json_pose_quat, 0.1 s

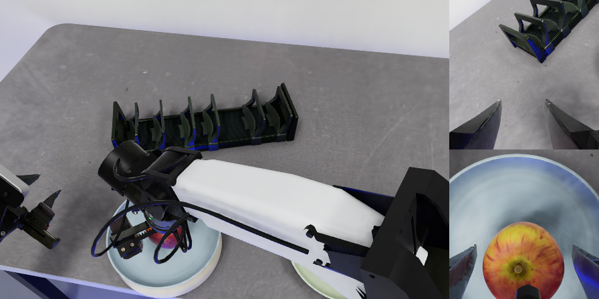R 228 84 73, 27 21 -94, 63 -78 1, 87. L 234 281 132, 86 -7 -51, -32 -84 -43, 39. Camera -27 -59 615, 62 10 -78, 16 -99 0
{"right": {"position": [0.228, 0.084, 0.073], "rotation": [0.056, -0.927, -0.330, -0.167], "gripper": 0.087}, "left": {"position": [0.234, 0.281, 0.132], "rotation": [0.110, -0.828, 0.258, -0.485], "gripper": 0.039}}

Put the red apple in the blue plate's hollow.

{"right": {"position": [0.223, 0.078, 0.098], "rotation": [0.057, -0.927, -0.329, -0.168], "gripper": 0.088}, "left": {"position": [0.234, 0.282, 0.132], "rotation": [0.110, -0.828, 0.257, -0.486], "gripper": 0.040}}
